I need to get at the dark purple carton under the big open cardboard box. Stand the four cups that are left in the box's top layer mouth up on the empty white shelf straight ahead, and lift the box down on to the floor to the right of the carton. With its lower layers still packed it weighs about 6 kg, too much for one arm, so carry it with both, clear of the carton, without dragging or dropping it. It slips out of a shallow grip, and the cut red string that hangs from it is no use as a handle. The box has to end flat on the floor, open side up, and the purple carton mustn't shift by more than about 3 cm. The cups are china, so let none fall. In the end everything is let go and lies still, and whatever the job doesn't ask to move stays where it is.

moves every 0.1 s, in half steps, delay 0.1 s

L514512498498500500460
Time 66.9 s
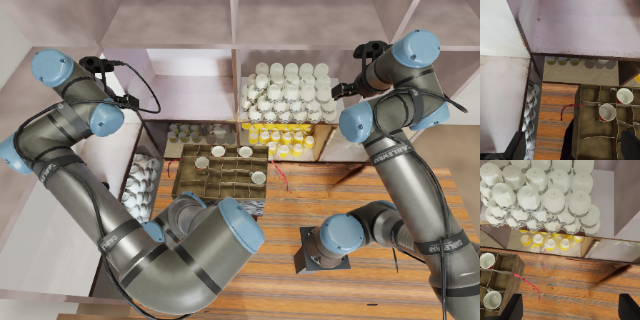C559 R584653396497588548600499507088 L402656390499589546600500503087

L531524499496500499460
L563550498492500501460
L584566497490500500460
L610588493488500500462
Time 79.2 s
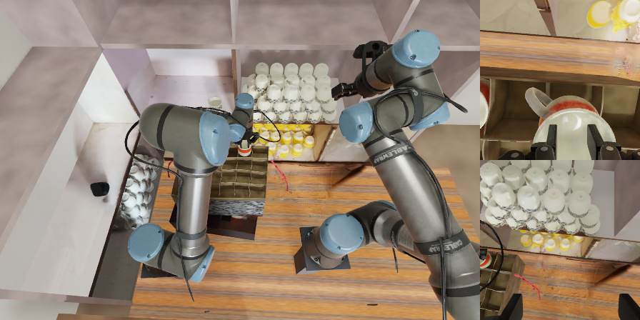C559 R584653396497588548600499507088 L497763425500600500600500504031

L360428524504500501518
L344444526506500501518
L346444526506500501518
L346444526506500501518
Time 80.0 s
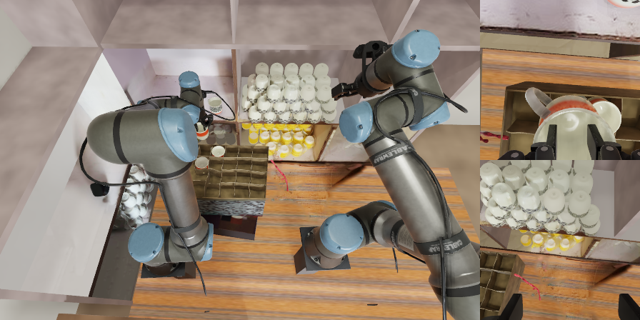C559 R584653396497588548600499507088 L446741437499600506600500504031

L474496636502500500518
L505508645500500500518
L508508641500500500518
L508508615500500500518
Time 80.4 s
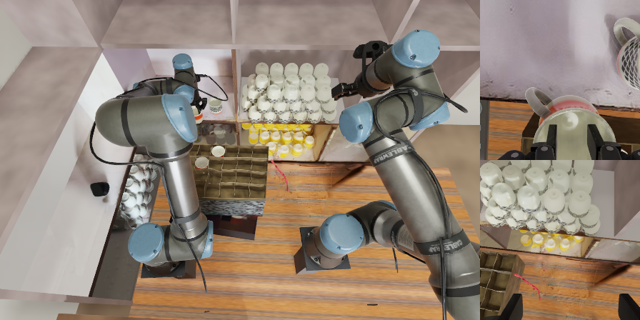C559 R584653396497588548600499507088 L441740461500600507600500504031

L506508588500500500518
L504512551500500500518
L503514535500500500518
L502520514500500500518
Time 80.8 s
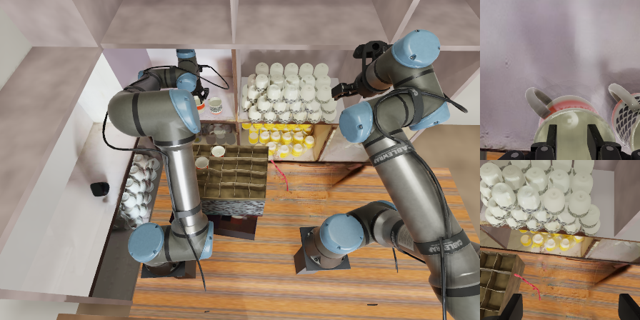C559 R584653396497588548600499507088 L441742476500600507600500504031

L502522511500500500518
L502516502500500500482
L500508500500500500482
L500500500500500500482
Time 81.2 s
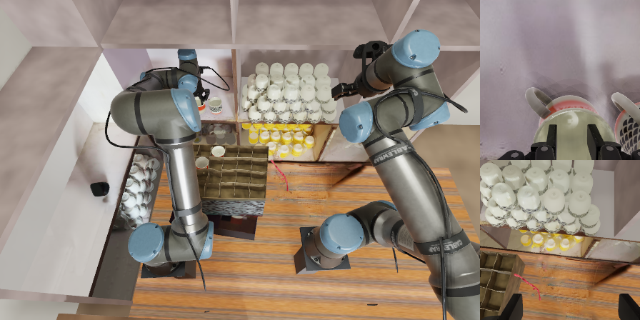C559 R584653396497588548600499507088 L442745478500600507600500504031

hold
hold
hold
hold
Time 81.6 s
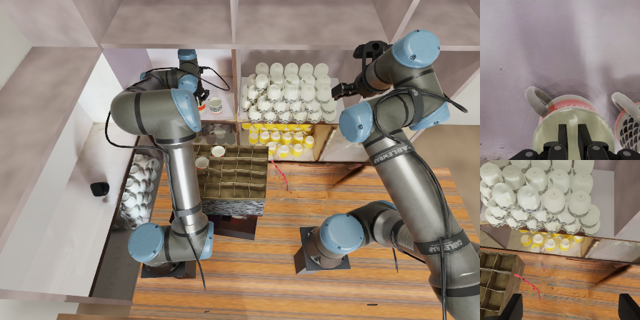C559 R584653396497588548600499507088 L442745478500600507600500504013

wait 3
L500482498518500501500
L500466498534500501500
L502440486552500502500
L501428480557502501500
L510446427536502502500
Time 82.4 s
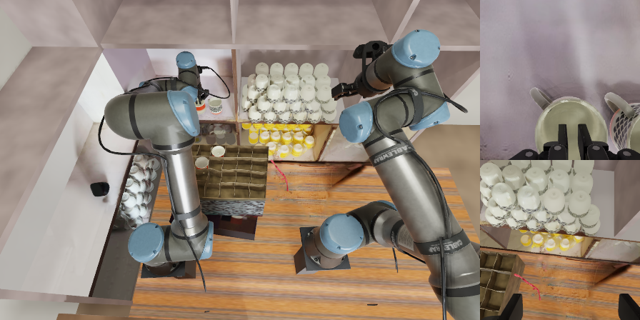C559 R584653396497588548600499507088 L442739477499596529600500504013

L516472385512500500500
L535518356486500500500
L549548360476500498500
L565584375466500499500
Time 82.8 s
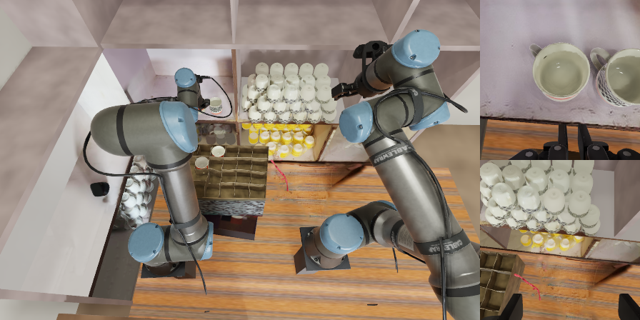C559 R584653396497588548600499507088 L446736457499594535600500503013

L569598387464500500500
L571610396462500500500
L572614394460500500500
L556616416470500499500
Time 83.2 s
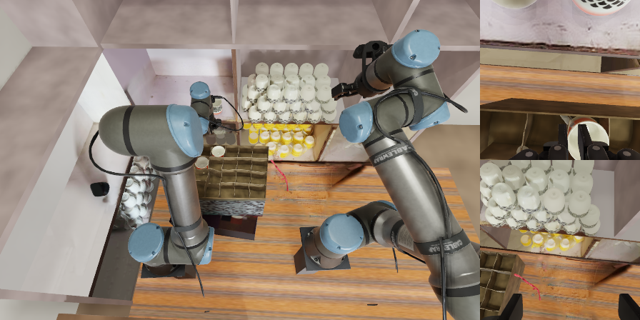C559 R584653396497588548600499507088 L458754436499599512600500503013

L542618438480500499500
L519596471492500499500
L510570485
L500534498
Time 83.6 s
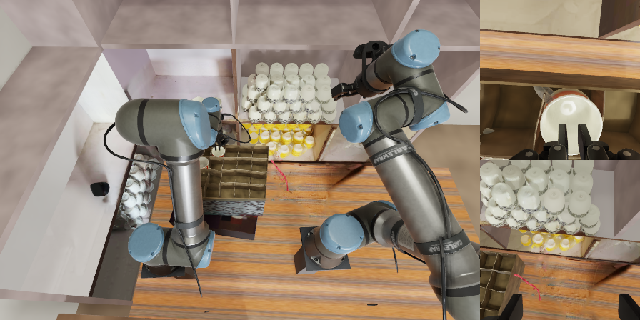C559 R584653396497588548600499507088 L465773426500600500600500503013

L500516498
hold
hold
L500516500
L498530500
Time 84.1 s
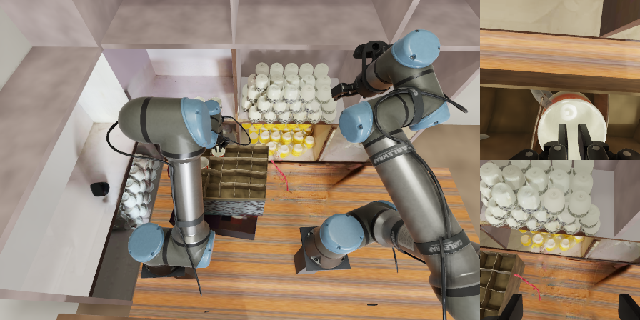C559 R584653396497588548600499507088 L465776426500600500600500503013

L498540500
L498538498
L500526498498500500536
L500512498498500500536
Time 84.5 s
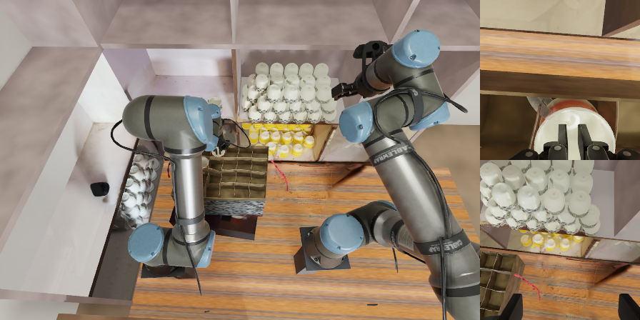C559 R584653396497588548600499507088 L465782426500600500600500503014

L500502500500500500535
L500500500500500500521
L500500500500500500518
L500500500500500502518
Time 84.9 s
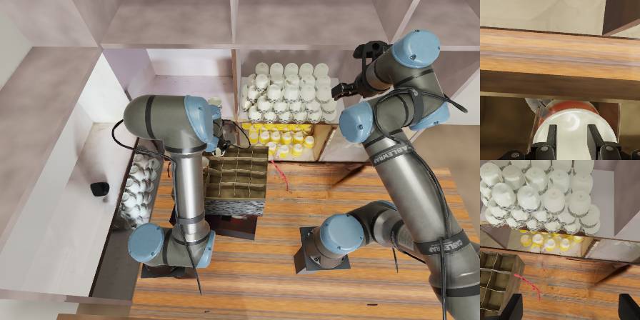C559 R584653396497588548600499507088 L465783426500600500600500503031

L500500500500500500518
L500480500500500500518
L500462500500500500518
L500418502500500500518
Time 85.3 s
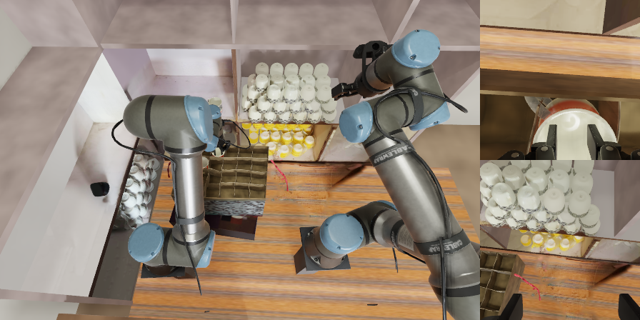C559 R584653396497588548600499507088 L465782426500600499600500503031

L499392504502500500518
L473374516502500500518
L445378526504500501518
L402400545506500501518
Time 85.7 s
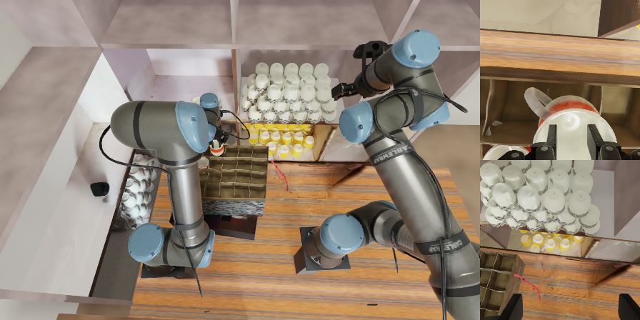C559 R584653396497588548600499507088 L463764427500600499600500503031

L380420556506500501518
L362438563506500501518
L363436561506500501518
L368438566508500499518
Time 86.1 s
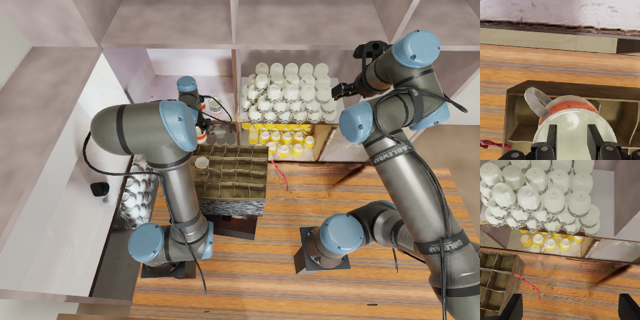C559 R584653396497588548600499507088 L441749436500600502600500503031

L373440575508500499518
L407458600506500501518
L440480620502500500518
L481498633500500500518
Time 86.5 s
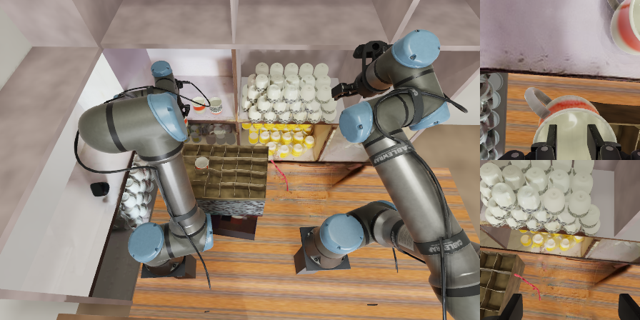C559 R584653396497588548600499507088 L421740452500600507600500503031

L497506631500500500518
L508510605500500502518
L505510580500500502518
L503512545500500500518
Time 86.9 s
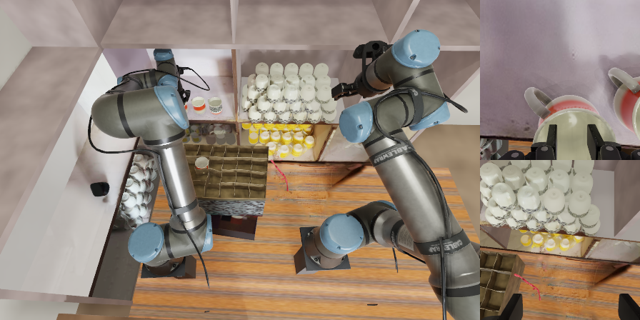C559 R584653396497588548600499507088 L419741474500600507600500503031

L503514531500500500518
L502520512500500500518
L501522508500500500518
L499516504500500500482
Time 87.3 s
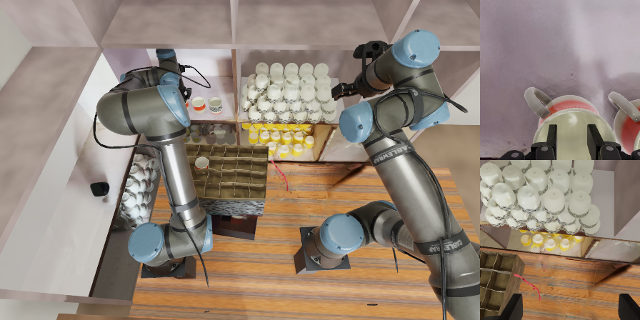C559 R584653396497588548600499507088 L420744479500600507600500503031

L502510500500500500482
L500502500500500500482
hold
hold
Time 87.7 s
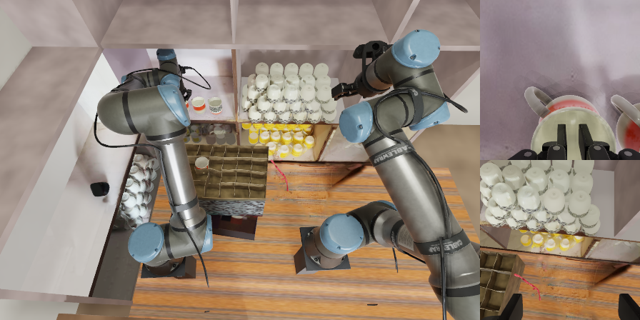C559 R584653396497588548600499507088 L420746479500600507600500503014

hold
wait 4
L500484500516500501500
L500466498532500501500
L502440488552500502500
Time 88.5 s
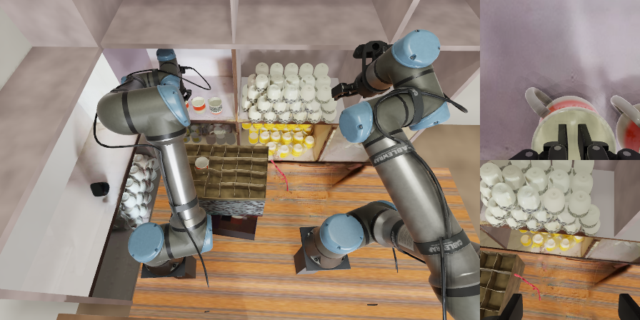C559 R584653396497588548600499507088 L420745479500599512600500503013

L503426480561500502500
L511446431538500502500
L518472387512500500500
L532508353488500500500
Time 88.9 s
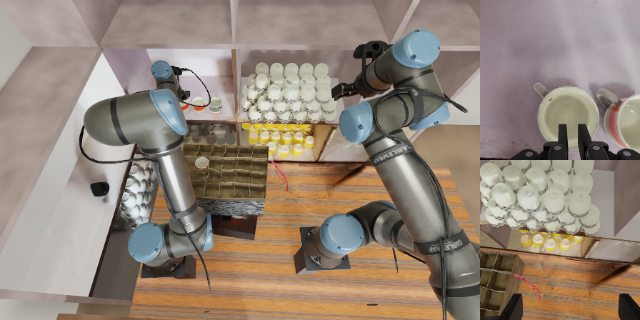C559 R584653396497588548600499507088 L421735472499592539600500504013

L541526349484500499500
L552554354476500500500
L559570362472500500500
L562580368470500499500
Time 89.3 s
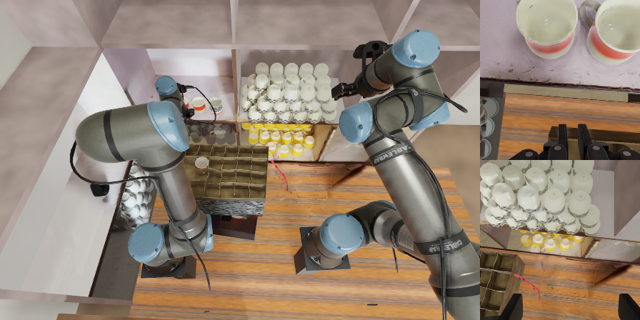C559 R584653396497588548600499507088 L429741445499596528600500504013

L562578368470500497500
L562578368470500497500
L562580366470500499500
L549590394478500500500
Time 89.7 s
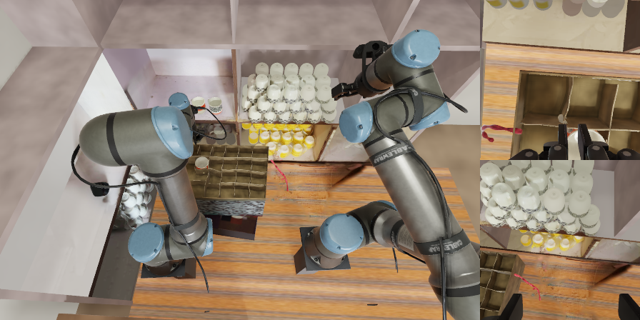C559 R584653396497588548600499507088 L440755421500600509600500504013

L535602421484500499500
L516588462492500499500
L509566481
L502532498
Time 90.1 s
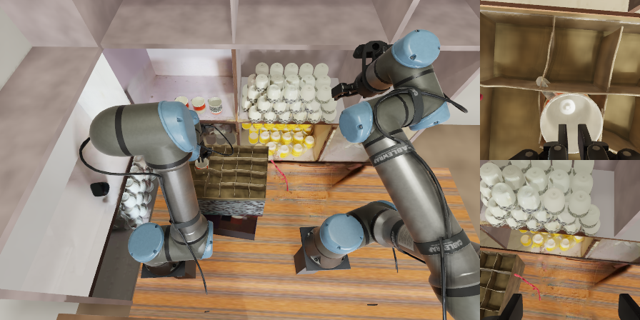C559 R584653396497588548600499507088 L445771408500600500600500504013

L503516496
hold
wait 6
L499514504
L497528506
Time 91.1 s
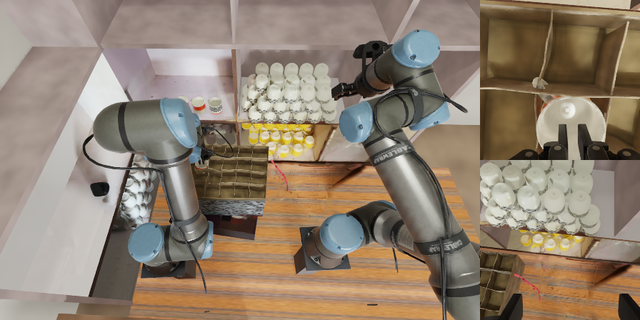C559 R584653396497588548600499507088 L446775408500600500600500504013

L497538506
L497536504
L500522502502500500536
L500510502502500500536
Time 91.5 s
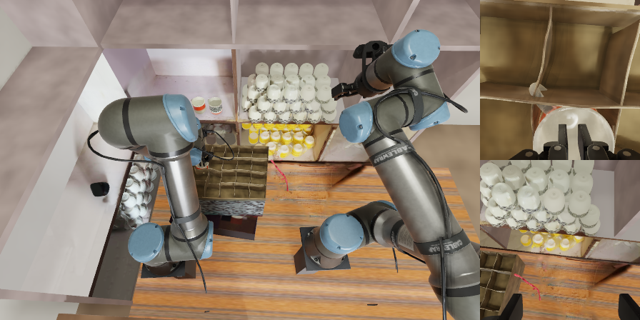C559 R584653396497588548600499507088 L446781408500600500600500504014

L500500500500500500535
L500500502500500500521
L500500500500500500518
L500500500500500500518
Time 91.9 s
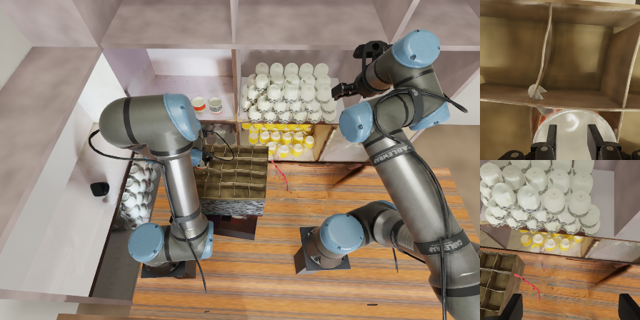C559 R584653396497588548600499507088 L445781408500600500600500504032

L500500500500500500518
L500482500500500500518
L500462500500500500518
L500422500500500500518
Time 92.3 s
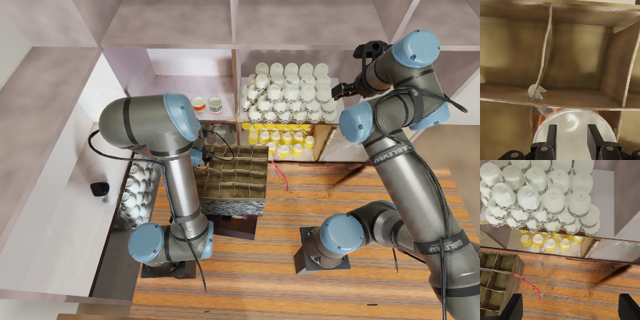C559 R584653396497588548600499507088 L446780408500600500600500504032

L500396502500500500518
L476378522502500500518
L455382539504500501518
L416408568506500501518
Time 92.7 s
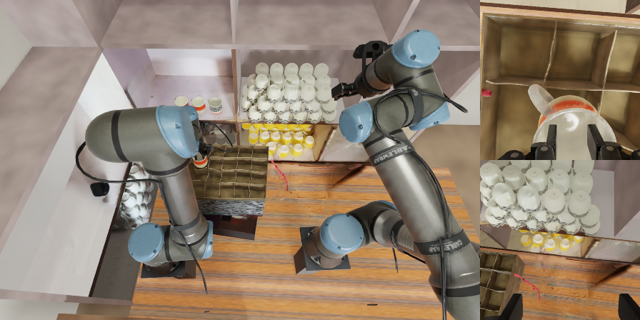C559 R584653396497588548600499507088 L444762410500600499600500504032

L398432583506500501518
L380450594506500501518
L380454594504500501518
L380454592506500501518
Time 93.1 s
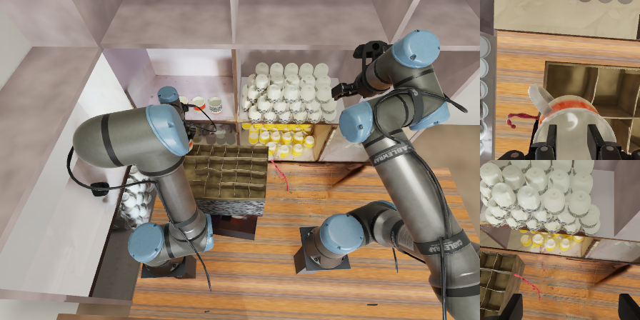C559 R584653396497588548600499507088 L425750424500600503600500504032

L380454594506500501518
L389458600506500501518
L398462607504500499518
L432478621502500498518
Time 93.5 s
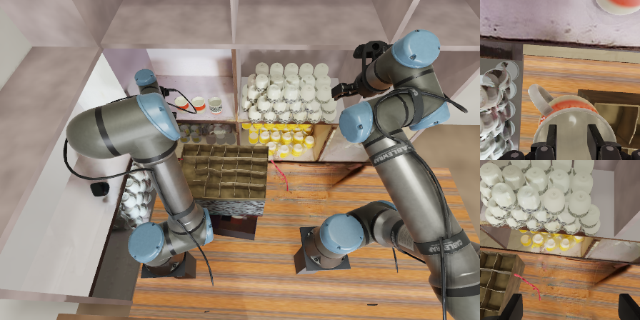C559 R584653396497588548600499507088 L404742442499600506600500504032

L461490631502500500518
L491504634500500500518
L500506628500500500518
L505508598500500500518
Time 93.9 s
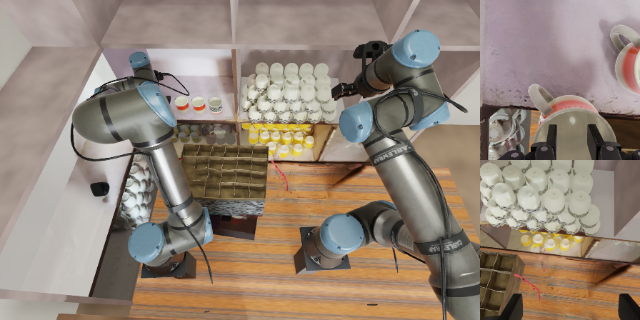C559 R584653396497588548600499507088 L397740465500600507600500504032

L504508576502500500518
L504512541500500500518
L501516529500500500518
L502520512500500500518
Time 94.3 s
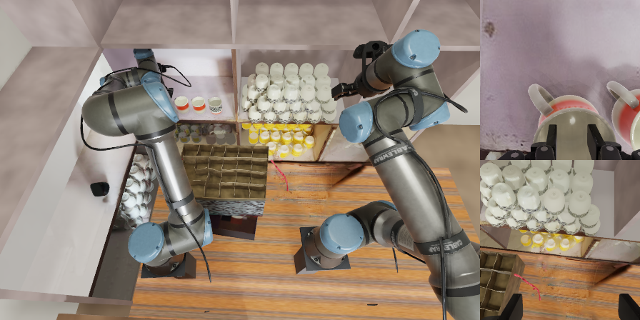C559 R584653396497588548600499507088 L398742478500600507600500504032

L498522510500500500518
L499514506500500500482
L500508502500500500482
L500500502502500500482
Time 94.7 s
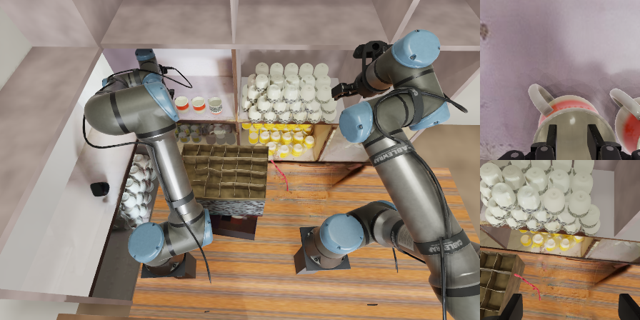C559 R584653396497588548600499507088 L398745479500600506600500504031

hold
hold
hold
hold
